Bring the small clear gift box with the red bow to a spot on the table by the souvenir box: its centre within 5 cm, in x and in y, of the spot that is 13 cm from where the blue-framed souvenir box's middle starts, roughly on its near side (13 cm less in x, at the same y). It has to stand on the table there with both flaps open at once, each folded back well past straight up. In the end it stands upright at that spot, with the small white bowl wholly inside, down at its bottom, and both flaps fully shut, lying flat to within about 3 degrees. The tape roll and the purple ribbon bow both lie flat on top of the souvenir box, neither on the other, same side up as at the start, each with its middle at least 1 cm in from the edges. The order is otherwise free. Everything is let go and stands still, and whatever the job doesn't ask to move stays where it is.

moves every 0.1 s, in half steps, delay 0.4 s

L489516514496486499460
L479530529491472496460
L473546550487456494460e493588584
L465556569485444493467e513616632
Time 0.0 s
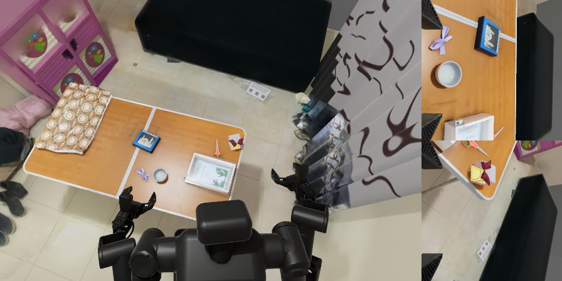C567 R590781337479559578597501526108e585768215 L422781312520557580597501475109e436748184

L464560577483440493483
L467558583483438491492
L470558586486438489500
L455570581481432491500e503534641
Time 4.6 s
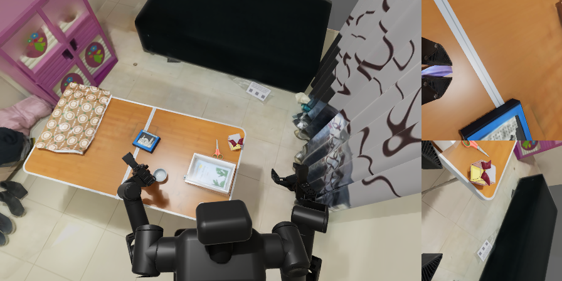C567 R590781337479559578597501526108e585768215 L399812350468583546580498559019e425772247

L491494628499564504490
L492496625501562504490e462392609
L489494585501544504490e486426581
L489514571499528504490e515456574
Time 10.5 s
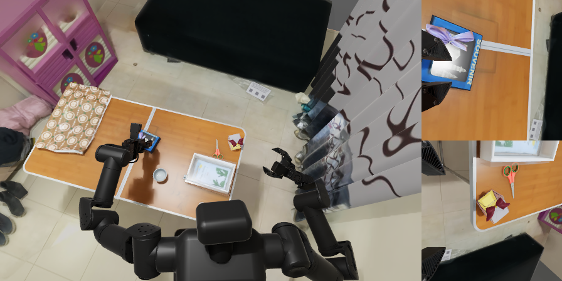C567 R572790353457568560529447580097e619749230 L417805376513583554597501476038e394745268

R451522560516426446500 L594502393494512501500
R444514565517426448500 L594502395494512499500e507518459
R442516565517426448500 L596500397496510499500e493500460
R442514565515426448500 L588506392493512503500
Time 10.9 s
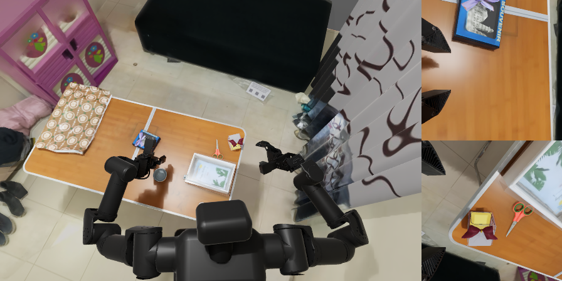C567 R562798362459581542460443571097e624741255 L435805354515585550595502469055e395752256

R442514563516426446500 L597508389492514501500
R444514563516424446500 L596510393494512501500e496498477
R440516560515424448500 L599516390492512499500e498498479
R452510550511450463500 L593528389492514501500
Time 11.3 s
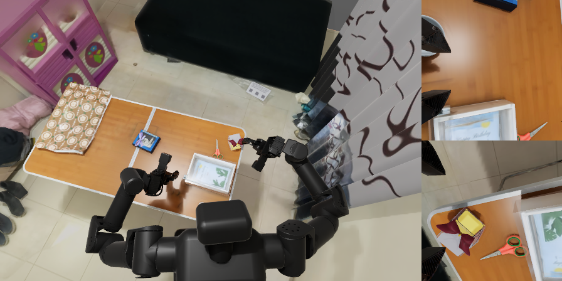C567 R551805372473591532412463529097e611741281 L453805332517588545592502461056e397756249

R461504536505474481500 L595534391492512501500
R485504518501490492500 L586532406494510499500
R495502503 L573530420494508497500e525520474
L551524442e513510482
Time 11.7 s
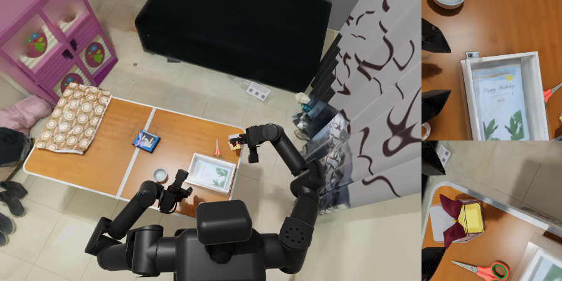C567 R540809383490594533402496480097e594734302 L471808312519590540589502454056e399758244

L538516456
L522508478
L512502490
hold
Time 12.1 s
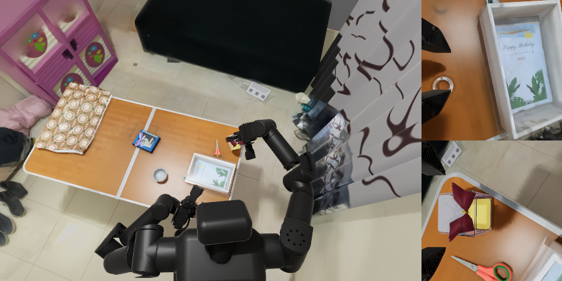C567 R538810385491594533403500476097e588731306 L485814296521591537586501450056e405762239

hold
hold
hold
hold
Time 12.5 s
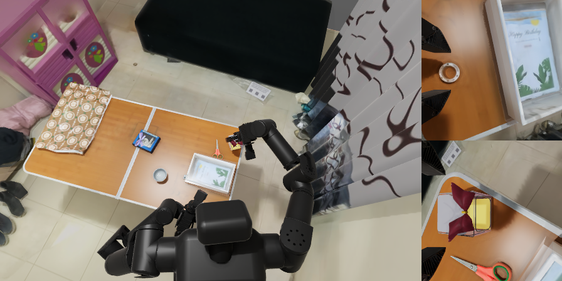C567 R538810385491594533403500476097e588732306 L487815293521591536586500450056e406764237

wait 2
R502522500 L503526505
R502546502 L508550512
R500552500 L507556507
R496546499 L507548505
R496526501500502500460 L504528503500500500460
R496510499500502500460 L500510500500500500460
R496502499500500500460 L498502500500500500460
R498500500500500500460 L498502498500500502467
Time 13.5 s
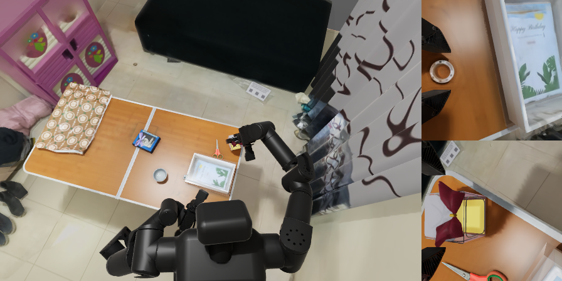C567 R539818386492594533403500476097e586733306 L489825296521591537586500450056e408764236

R498500500500500500460 L496502499500500502467
R498500500500500500460 L498500500500500500467
hold
hold
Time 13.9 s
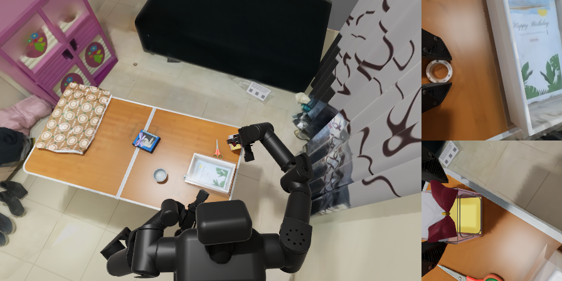C567 R539819386492594533403500476080e586734306 L489826296521590537587500450034e408765236

L496502501
L496502501
hold
hold
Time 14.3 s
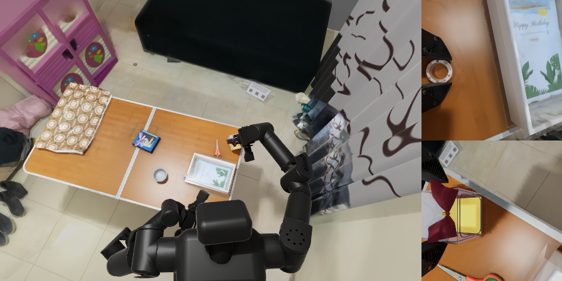C567 R539819386492594533403500476080e586734306 L490826296522590537586500450034e408765236

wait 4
R500476502 L498474500
R502452502 L498448500
R500412510501504504490 L498408512500502500490
R502388513499508506490 L494380523500504498490
R492398513491528519490 L463404569505508497490e449458592
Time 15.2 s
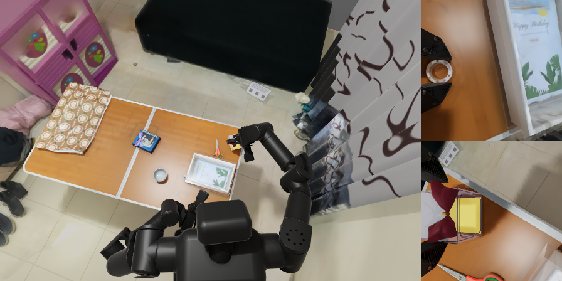C567 R539819385492594532403500476080e586733306 L489825295521591536587500450034e408765237

R482420509482550531490 L431444599506512499490e420426597
R466448498477558537490 L407474622506510503490
R451464489475556538490 L409488620504510503490
R438482481475554538490 L408494620504510503490
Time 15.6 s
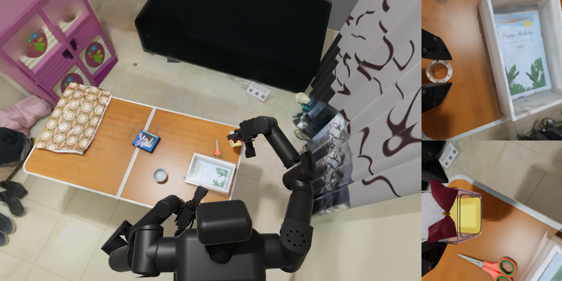C567 R538799386489595530401493485080e587730307 L487806298524591533584497446034e405762245

R434492480477556539490 L408494618504510501490e474454542
R431502476477556539490 L410490618502508500490e470446541
R429504475475554538490 L404490619502512502490e462428544
R429502475475554538490 L403492621502512502490
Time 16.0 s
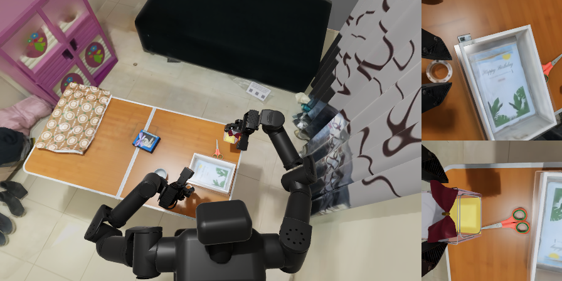C567 R529790386475594521410469531080e587736304 L468804321526591532579499438034e395751258

R429500475475556538490 L401494624502514502490e466412545
R429500475475556536490 L396494626502514502490e479422547
R429500475475554538490e463552455 L395496623502514502490e495444548
R429498477477554539490e461546456 L402498615502512502490
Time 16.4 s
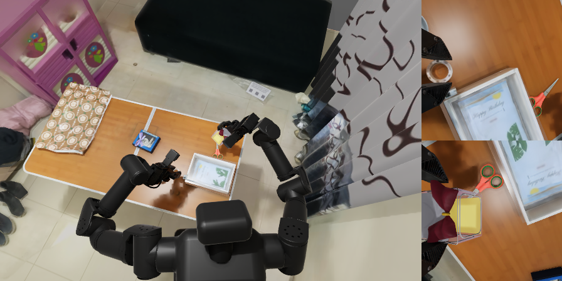C567 R515790382457588519442457569080e584749295 L452804342529591531575499433034e390740266

R433502478477556537490 L412500608500510502490
R425500474477556539490 L420512606500508502490
R429498475475554538490e432532457 L422522604
R431496477475554538490e432522461 L449554570
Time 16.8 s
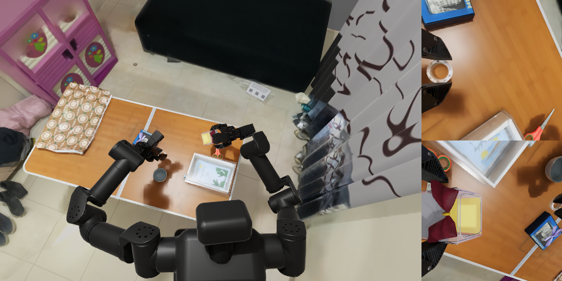C567 R502790379444579525488462592080e575761286 L431803367532590529567500426034e388729276

R431496479475554536490 L473576540
R435498476480544531490 L494572511
R455498482486534522490 L502554498
R479496492492516511490 L504528499
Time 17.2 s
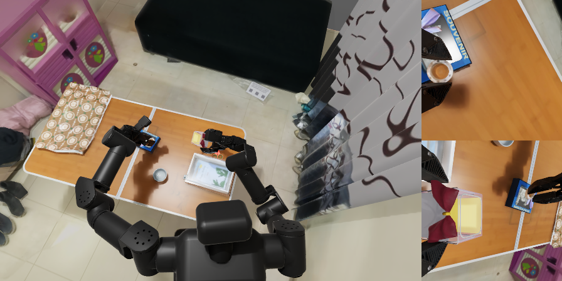C567 R489790375437568538536482592080e563768278 L416808386532591528565501424034e395729286

R496496497 L506510499e510514502
R504498503 L506502501
L510504500
L510504500
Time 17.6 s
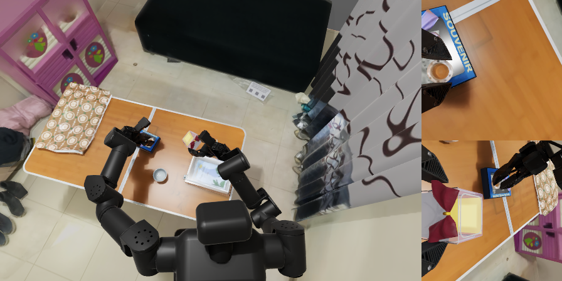C567 R478790372436562546559501581080e558769275 L415819388532591528565500424035e400733290

L510502500
L508502499
L508504499
L510504500
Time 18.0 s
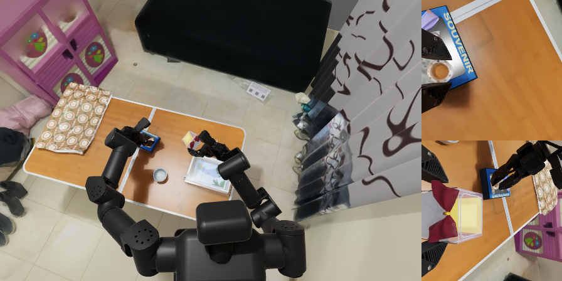C567 R479789372436562546559500581080e558769276 L414819388531591528565501424035e401734290

L508502499
L508502499498502498514
L509500497498502498513
L508500499500502500510
L508500501
L504502499
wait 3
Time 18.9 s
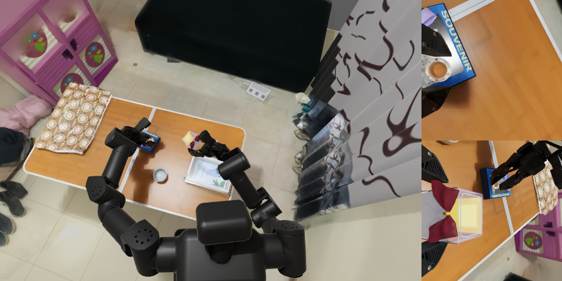C567 R479789372436562546559500581080e558769276 L415818388532591527564500423045e401734290

hold
L501478494
L498454489
L509430481521506506540
L525416474545510510540
L549438452552514513540
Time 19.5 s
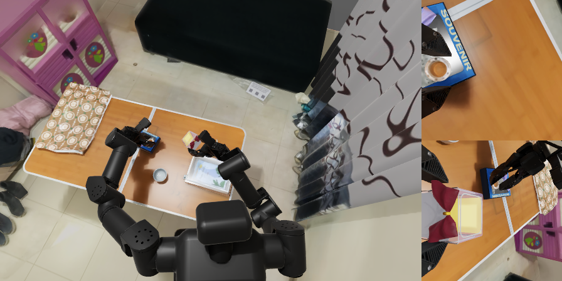C567 R479789372436562546559500581080e558769276 L415818387532591527564500423045e398733287

L571460444554518516534
L588476439554518516522
L587486436552516515513
L589488437552518515505e486500443
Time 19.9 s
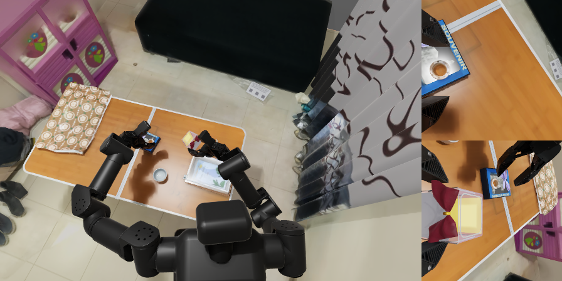C567 R479789372436562546559500581080e558769276 L418802383526583550560526425083e387729273

L588490439552518515500e496514455
L588492439552516513500
L588492439550516513500
L592494441550516513500
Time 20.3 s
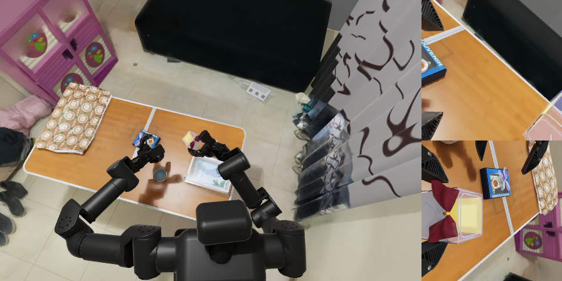C567 R479789372436562546559500581080e558769276 L434796374524558578545564438107e380727257

L592492449552516513500
L598498487533510508500
L599498524513504504500
L584484556508502499500
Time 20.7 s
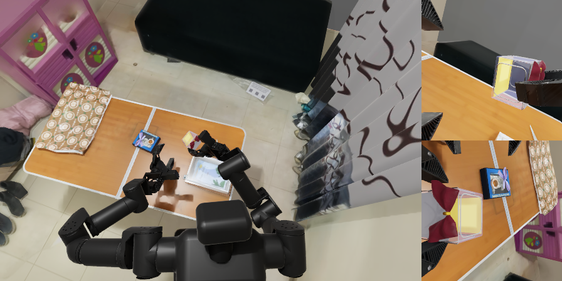C567 R479789372436562546559500581080e558769276 L451790364529524593530589467107e382734252

L561490568e555560532
L536494557e544544524
L527492541
L514494523500500500460
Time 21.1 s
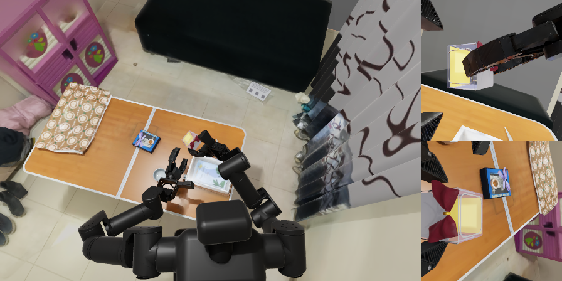C567 R479789372436562546559500581080e558769276 L470789366533510594525595481107e391747253

L506494509500500500460
L502500502500500500460
L502500500500500500460
R496498499 L502502500500500500460
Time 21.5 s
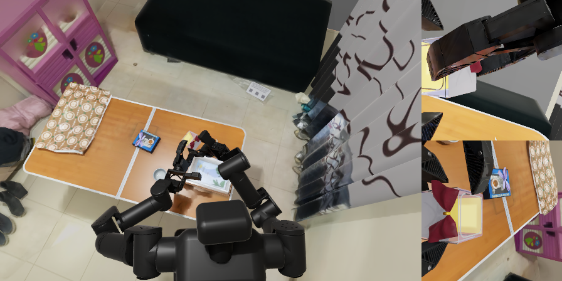C567 R479789372436562546559500581080e558769276 L476789374533510594525595481103e397754258

R496498499 L502500500500500500460
L502502500500500500460
hold
hold
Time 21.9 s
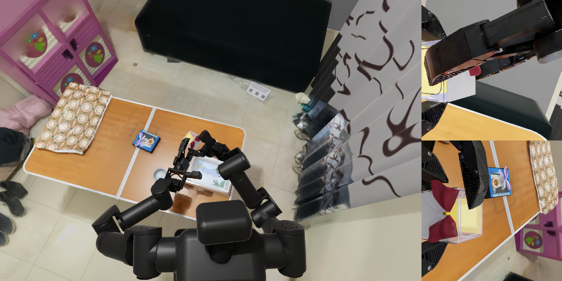C567 R479790372437562546559500581080e558769276 L475788374532510594525595482080e398754258

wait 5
R498498498500500500515
R500498498500500500515
R500498498502500500513
R506502501500500500506e513498504
R508506501e513498504
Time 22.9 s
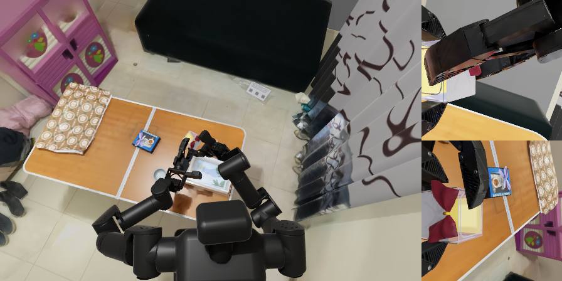C567 R479790372437562547559500580080e558769276 L475788374532509594525595482080e398754258

R511508504
R509508504
R511508504
R511508504
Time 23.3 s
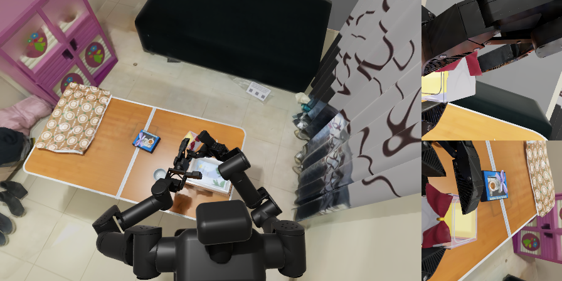C567 R478788372435561546558501581094e558769276 L476789374532510594525595482080e398754258

R511508504
R511508504
R511508504
R508508501
R506506501
R504504501
R504504501
R504504501
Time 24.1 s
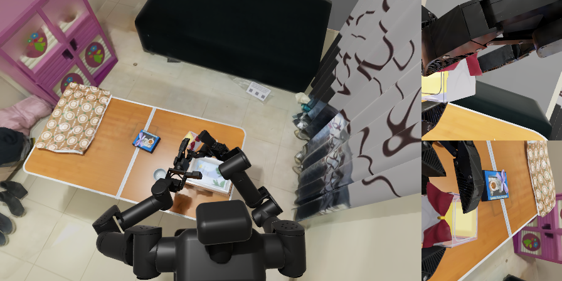C567 R478788372435561546558501581094e559768276 L476789374532510594525595482080e398754258

hold
hold
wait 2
R500476502510490522492
R499454504521480544492
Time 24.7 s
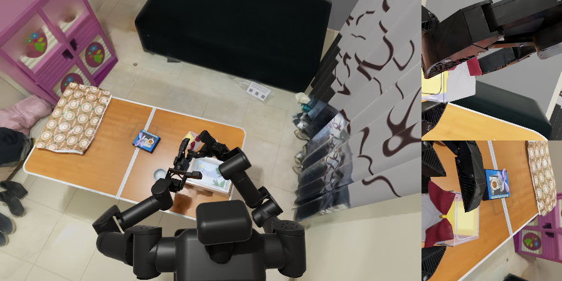C567 R479789372436561546559500581094e561769275 L476789374532510594525595482080e398754258

R512480512509480532494
R511508518496480511500e552478540
R500502522497488504500e542474548
R500502522
R492500511
R502498513
